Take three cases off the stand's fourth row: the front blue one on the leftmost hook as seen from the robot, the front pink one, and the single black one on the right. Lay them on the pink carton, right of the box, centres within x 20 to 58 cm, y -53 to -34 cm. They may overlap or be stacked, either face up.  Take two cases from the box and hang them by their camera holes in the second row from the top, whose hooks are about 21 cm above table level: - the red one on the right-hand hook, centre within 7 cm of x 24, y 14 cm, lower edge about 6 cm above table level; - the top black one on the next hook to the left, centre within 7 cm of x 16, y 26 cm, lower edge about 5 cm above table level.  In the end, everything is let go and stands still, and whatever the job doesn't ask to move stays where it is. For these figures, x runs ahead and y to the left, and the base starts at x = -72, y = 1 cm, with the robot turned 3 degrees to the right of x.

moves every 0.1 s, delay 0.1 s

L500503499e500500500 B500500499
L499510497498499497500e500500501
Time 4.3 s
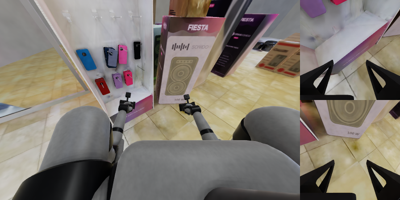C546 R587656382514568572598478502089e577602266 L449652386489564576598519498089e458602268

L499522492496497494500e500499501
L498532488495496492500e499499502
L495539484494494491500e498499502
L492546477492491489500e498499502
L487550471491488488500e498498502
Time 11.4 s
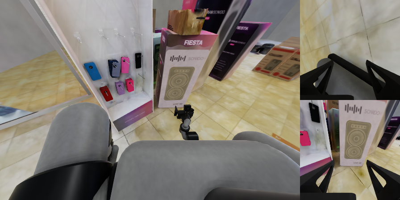C546 R564628358502504600600492498089e561610226 L428718228485587453469540586089e453598273

R485466484511498502500 L500493500
R486468484511499502500 L500498500
R486469484511499502500
R486470483511499502500
R488472484510499502500
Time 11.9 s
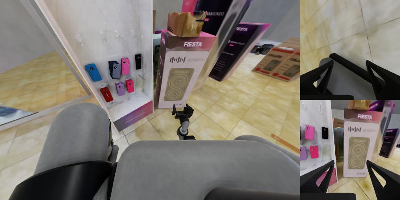C546 R557614351500483599600497500089e559608220 L428718228485587453469540586089e453598273

R492483490506499501500
R493485492505500501500
R493484491506500501500
R493484491506499501500
R496488493504500501500
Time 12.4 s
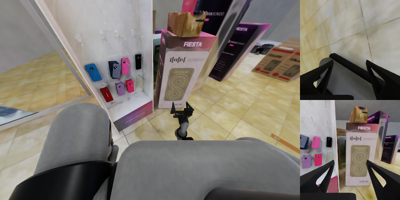C546 R553604346499470595600499501089e558607217 L428718228485587453469540586089e453598273

R495490494503500501500
R496491495503500501500
R497492496503500501500
R497492496503500500500
R497492495503500500500
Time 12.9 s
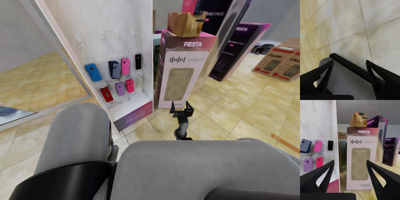C546 R551600345498466594600500502089e558607216 L428718228485587453469540586089e453598273

R497492495
R498496497
R499498498
Re495500499
hold
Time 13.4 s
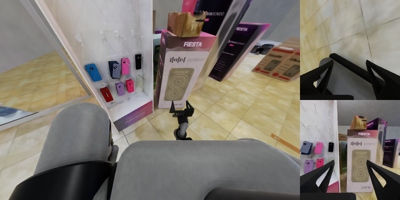C546 R550598344498464593600500502089e557606216 L428718228485587453469540586089e453598273

B504502505
B508505511
B511507516
B514509518
B515509518
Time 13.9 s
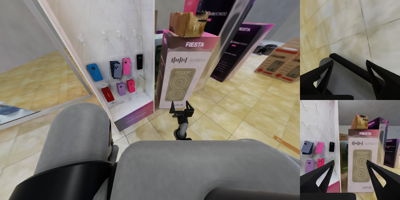C546 R550598343498464593600500502089e556606215 L428718228485587453469540586089e453598273

B515509518
B515509518
B515510518
B515510518
B515510518
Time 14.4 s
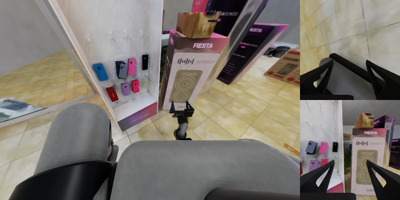C546 R550598343498464593600500502089e556606215 L428718228485587453469540586089e453598273

B515509518
B515509518
B515509518
B515509518
B515510518
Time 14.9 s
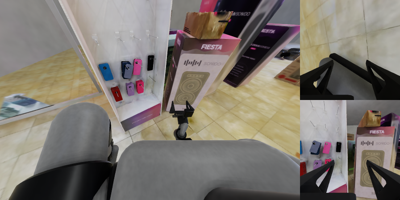C546 R550598343498464593600500502089e556606215 L428718228485587453469540586089e453598272

B515510518
B515510518
B515509518
B515509518
B515509518
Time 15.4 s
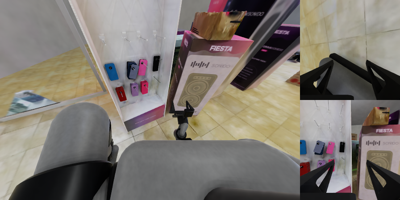C546 R550598343498464593600500502089e556606215 L428718228485587453469540586089e453598272

B515509518
B515509518
B515509518
B515509518
B515509518
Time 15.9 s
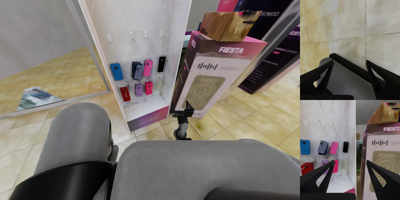C546 R550598343498464593600500502089e556606215 L428718228485587453469540586089e453598272

B515509518
B515509518
B515510518
B515510518
B515510518
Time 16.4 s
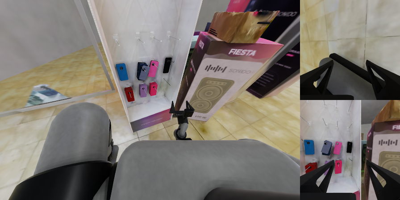C546 R550598343498464593600500502089e556606215 L428718228485587453469540586089e453598273

B515509518
B515509518
B515509518
B515509518
B515509518
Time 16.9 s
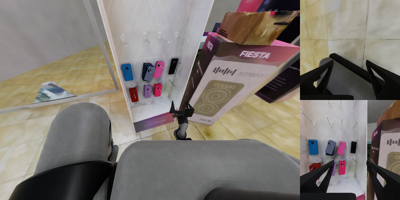C546 R550598343498464593600500502089e556606215 L428718228485587453469540586089e453598272

B515509518
B515509518
B515509518
B515509519
B515509518
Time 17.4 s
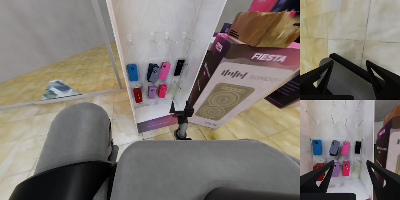C546 R550598343498464593600500502089e556606215 L428718228485587453469540586089e453598272

B515509518
B515509518
B515509518
B515509518
B515509518
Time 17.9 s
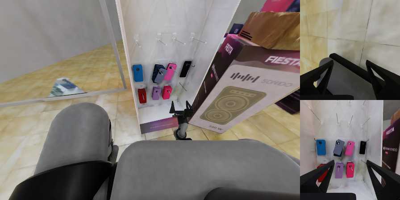C546 R550598343498464593600500502089e556606215 L428718228485587453469540586089e453598273

B515509518
B515509518
B515509518
B515509518
B515509518
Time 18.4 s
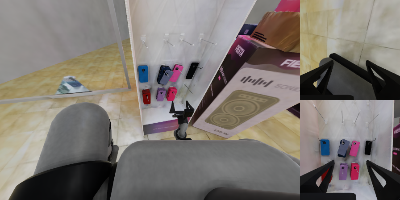C546 R550598343498464593600500502089e556606215 L428718228485587453469540586089e453598273

B516509518
B516509518
B516509518
B515509518
B515509518
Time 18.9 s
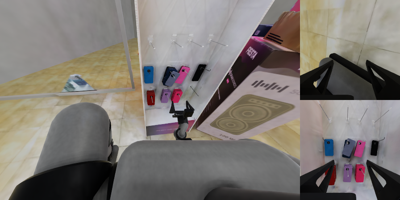C546 R550598343498464593600500502089e556606215 L428718228485587453469540586089e453598272

B515509518
B515509518
B515509519
B515509519
B515509518
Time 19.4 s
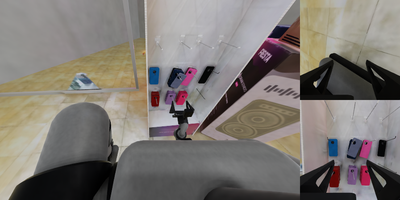C546 R550598343498464593600500502089e556606215 L428718228485587453469540586089e453598273

B515509518
B515509518
B515509518
B515508518
B515508518
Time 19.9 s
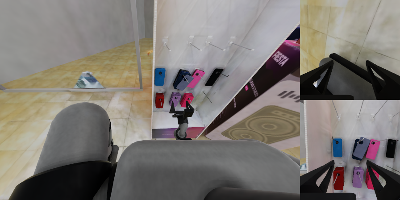C546 R550598343498464593600500502089e556606215 L428718228485587453469540586089e453598272

B515508518
B515509518
B516509518
B516509518
B512506513
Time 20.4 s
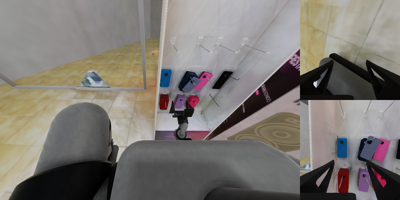C546 R550598343498464593600500502089e556606215 L428718228485587453469540586089e454598272

B508504507
hold
hold
hold
hold
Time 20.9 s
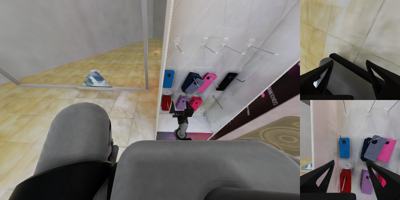C546 R550598343498464593600500502089e556607217 L428718228485587453469540586089e453598272

R497500515501499501500
R493499529502497501500
R491496538503496500500
R496493525503498500500
R495495525502497501500
R493498531502496501500
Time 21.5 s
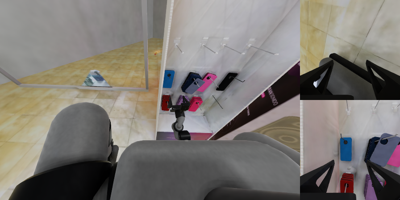C546 R547599356494462592600500506089e556609229 L428718228485587453469540586089e453598272

R493496535503496500500e493503536
R497492524503498500500e492501525
R499495520502499501500
R498499519
R499498519501499500500
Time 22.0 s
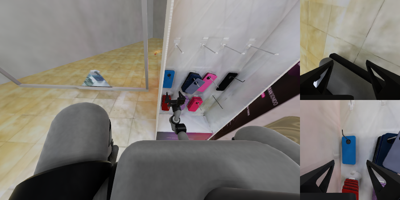C546 R543599367490460591599501511089e554610239 L428718228485587453469540586089e453598273

R500494516
R500496513501499500500
R500497510
R501498509501499501500
R501498509
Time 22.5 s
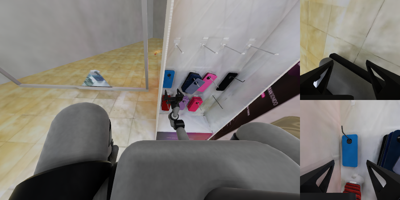C546 R542598373488459590599501513089e554610246 L428718228485587453469540586089e453598273

R501497509
R501497509501500500500
R502497506
R502498504
R502498502
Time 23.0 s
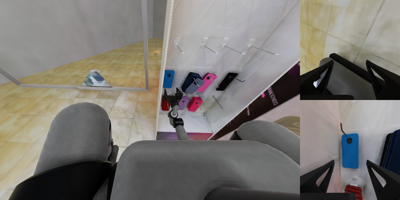C546 R541598376488459590599501514089e554610249 L428718228485587453469540586089e453598273

R503498502
R503498502
R503498502
R502498501
R502498501
R502498501
R502498501
R502498501
R502498501
R502499501
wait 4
R497495515501498500500
R493492529501497500500
R493486531501498500500
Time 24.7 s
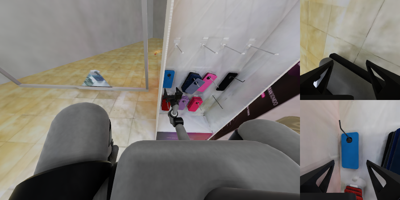C546 R541599380486459590599501516089e554609252 L428718228485587453469540586089e453598273

R495485526501498500500
R497494522
R499499514
R498497511
R499499512
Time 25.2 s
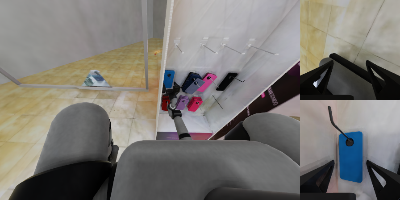C546 R539595391484458589598501518089e553606264 L428718228485587453469540586089e453598273

R500499509
R500497507
R500498508501501500500
R501499507
R502497505500504500500
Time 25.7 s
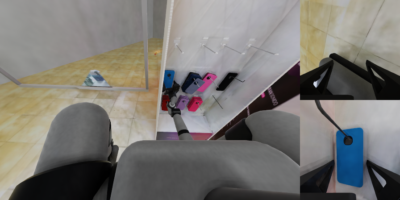C546 R539595395484458589598501517089e552605268 L428718228485587453469540586089e453598273

R504497503500507500500
R504499500500511500500
R506500498500514500500
R504500496500513501494
R500504495499511501494
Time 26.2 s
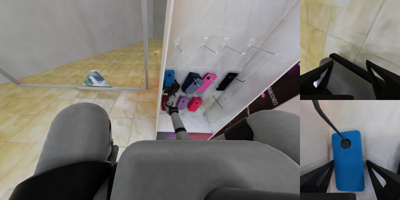C546 R542593396498457590600500502088e548604270 L428718228485587453469540586089e453598273

R499505496499507500488e479498496
R498503498499502500488e483499496
R500502498499501501488
R501503498499501500488
R501503498499501500494
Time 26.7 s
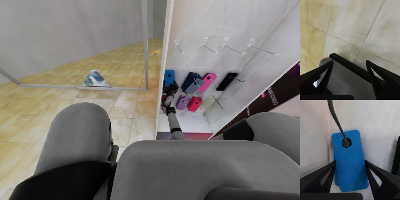C546 R541593395505457590600501494077e542603270 L428718228485587453469540586089e453598273

R501503498499500500494
R501503499499500500494
R500503499499501500504
R500503499
R501502499
R501502499
R501502499
R501502499
R501502499
R501502499
R501502499
R501502499
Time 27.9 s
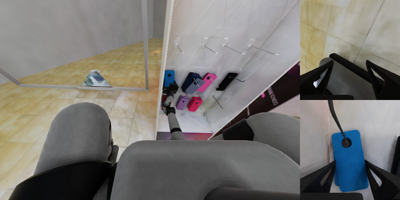C546 R541593395506457590600501494077e542603269 L428718228485587453469540586089e453598272

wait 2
R501502499
R501501499
R501502499
R500503499
R500502500
R501502499
R501502499
R500503500
R500502500
hold
R500497496499496500500
R500498496499496500500e506504491 Le499499500
R499495493499493500500
R499495495499495500500e512504492 Le500499500
R499497497e514502498 Le500499500
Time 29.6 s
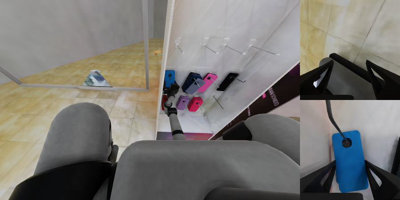C546 R542592393501459591600501499077e545605265 L428718228485587454469540586089e453598272

R495496493498495500500
R497494494499495500500e511503492 Le500499500
R495493488499494500500
R491495481495492499500
R490492473494490499500
